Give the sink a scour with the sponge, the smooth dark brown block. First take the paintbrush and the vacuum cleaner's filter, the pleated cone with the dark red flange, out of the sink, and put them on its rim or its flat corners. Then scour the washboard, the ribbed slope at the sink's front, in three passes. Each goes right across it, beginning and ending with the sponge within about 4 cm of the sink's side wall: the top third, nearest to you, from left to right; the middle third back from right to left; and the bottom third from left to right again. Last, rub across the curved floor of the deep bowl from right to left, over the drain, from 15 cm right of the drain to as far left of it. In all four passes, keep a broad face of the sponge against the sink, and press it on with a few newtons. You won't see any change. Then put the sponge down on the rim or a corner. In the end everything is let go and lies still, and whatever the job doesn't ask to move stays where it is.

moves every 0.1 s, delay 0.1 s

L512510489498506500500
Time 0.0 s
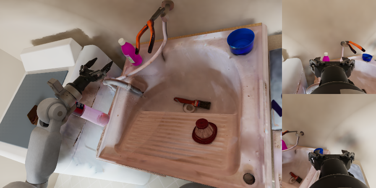C550 R551625338497529596600504502102e544630180 L390621382549526583586500449102e316626240

L524520478496513501500
L532531468494518502500e475467501
L536535464493520502500e472461507
L538540462492521502500
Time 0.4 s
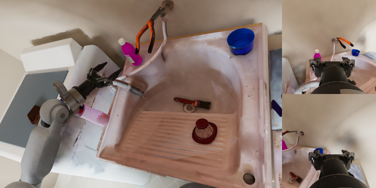C550 R551625338497529596600504502102e544630180 L402628372565531570574498432102e311619241

L539540462492522502500
L538538463492522502494
L537536464492522502494e494480536
L537537463492522502492e500488539
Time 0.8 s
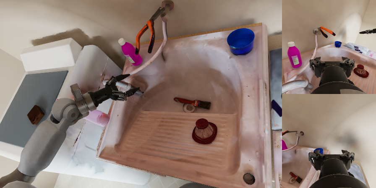C550 R551625338497529596600504502102e544630180 L419643356582539541548491413099e306610249

L537536463492522503495
L537535462492522503494
L538534462492521502500
L538535462491521502500
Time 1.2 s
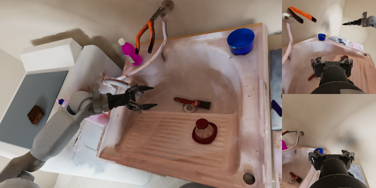C550 R551625338497529596600504502102e544630180 L435657339589545508518481403092e311612264

L538534462492522502500
L536531465492521502500
L535531465492519502500
L527525474494515502500
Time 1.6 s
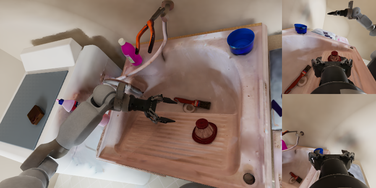C550 R551625338497529596600504502102e544630180 L451670323585546475488470405090e324623277

L521520480496511502500
L510510493498505501500
L503504497e503498506
Le499496504
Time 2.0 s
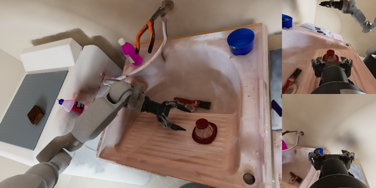C550 R551625338497529596600504502102e544630180 L458676316580545462476465409090e334628283

hold
hold
hold
L511505496500500498500
L522511491500499497500
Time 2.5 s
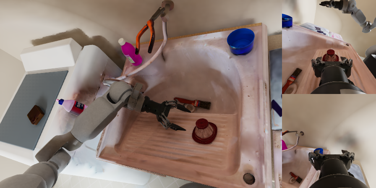C550 R551625338497529596600504502102e544630180 L458677316581545462476466409090e334627284

L524514485
L520513486
L516509491
L513509492
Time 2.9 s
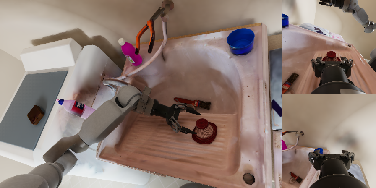C550 R551625338497529596600504502102e544630180 L467681312582543463476466409090e338632283

L506506496500500501460
L502503497500501500460
L500501498500500500460
L500501499500500500460
